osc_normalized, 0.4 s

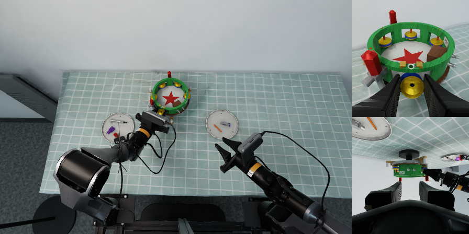R 222 -111 169, 69 60 -40, -65 76 1, 30. L 372 121 104, 84 -40 -37, -43 -90 0, 31. Camera 36 50 851, 39 1 -92, 2 -100 0

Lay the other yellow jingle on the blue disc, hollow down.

[0.000, 0.000, 0.000, 0.000, 0.000, 0.000, 0.39, 0.023, -0.012, -0.002, 0.000, 0.000, 0.000, 1.00]
